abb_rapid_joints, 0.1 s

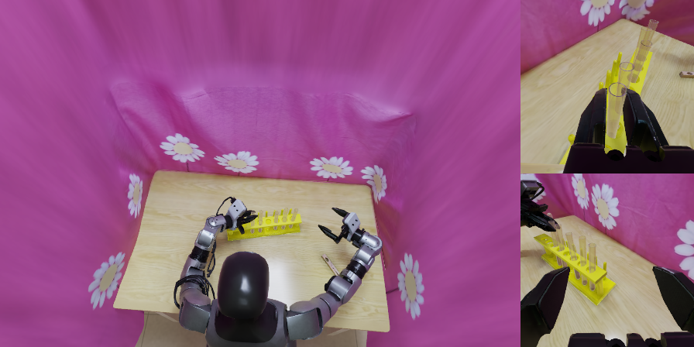R joints -48 -43 -30 47 7 3 92, 358 -249 192, 59 78 -19, 80 -61 -2, 82. L joints -49 27 -11 4 -21 45 -42, 374 18 141, 48 -79 -37, -83 -55 10, 14. Camera -97 -26 1172, 54 3 -84, 7 -100 1
T_ROB_R: MoveAbsJ [-48.2,-42.7,-30.5,47.5,7.3,2.7,92.0], vmax, fine, tool0;
T_ROB_R: g_MoveTo 81.8;
T_ROB_L: MoveAbsJ [-49.0,26.5,-10.8,3.6,-20.9,45.2,-41.8], vmax, fine, tool0;
T_ROB_L: g_MoveTo 13.7;

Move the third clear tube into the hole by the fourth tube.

T_ROB_L: MoveAbsJ [-48.7,26.1,-11.3,3.2,-20.3,45.0,-41.3], vmax, fine, tool0;
T_ROB_L: g_MoveTo 2.3;
